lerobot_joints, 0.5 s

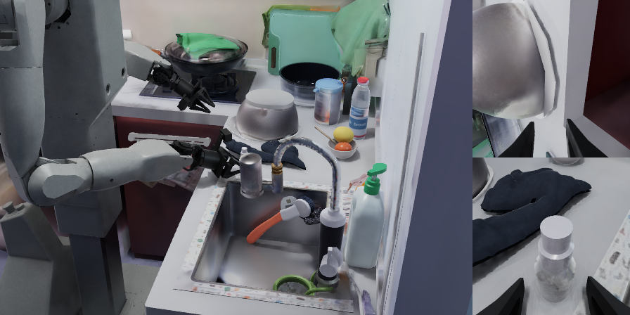R joints -4 -19 55 92 -21 -11 -18, 464 130 231, 76 52 -40, 57 -82 0, 53. L joints -54 31 17 -114 -55 -1 10, 297 454 263, 81 0 -58, -58 0 -81, 27. Torso joints -192. Base. Camera 744 -1432 1187, -16 85 -51, 98 18 0
{"right_j1.pos": -3.7, "right_j2.pos": -18.7, "right_j3.pos": 54.6, "right_j4.pos": 91.9, "right_j5.pos": -21.0, "right_j6.pos": -11.3, "right_j7.pos": -18.4, "right_grip.pos": 59, "left_j1.pos": -54.3, "left_j2.pos": 30.7, "left_j3.pos": 17.3, "left_j4.pos": -114.1, "left_j5.pos": -55.4, "left_j6.pos": -1.3, "left_j7.pos": 10.2, "left_grip.pos": 30, "t1.pos": -191.8, "forward.pos": 0.0, "left.pos": 0.0, "turn_left.pos": 0.0}

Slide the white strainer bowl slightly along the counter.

{"right_j1.pos": 0.3, "right_j2.pos": -24.0, "right_j3.pos": 54.0, "right_j4.pos": 104.4, "right_j5.pos": -21.4, "right_j6.pos": -16.4, "right_j7.pos": -20.9, "right_grip.pos": 61, "left_j1.pos": -54.3, "left_j2.pos": 30.7, "left_j3.pos": 17.3, "left_j4.pos": -114.1, "left_j5.pos": -55.4, "left_j6.pos": -1.3, "left_j7.pos": 10.2, "left_grip.pos": 32, "t1.pos": -191.8, "forward.pos": 0.0, "left.pos": 0.0, "turn_left.pos": 0.0}
